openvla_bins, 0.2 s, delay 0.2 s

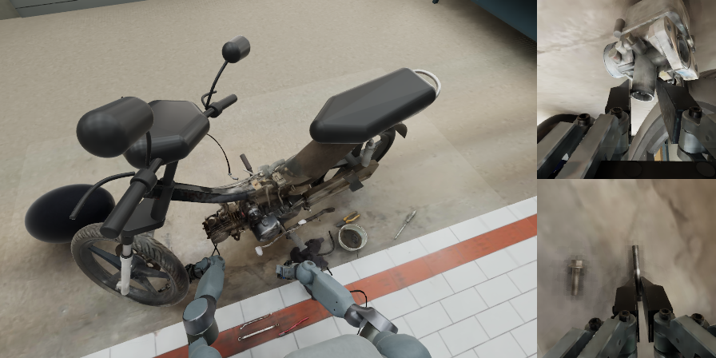R 72 484 1450, -33 24 91, 4 -96 26, 6. L -457 495 1361, -74 35 57, -3 84 -55, 21. Camera 1493, 0 -55 -83

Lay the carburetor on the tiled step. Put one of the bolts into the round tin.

130 127 112 128 128 128 0 131 125 127 129 129 130 0
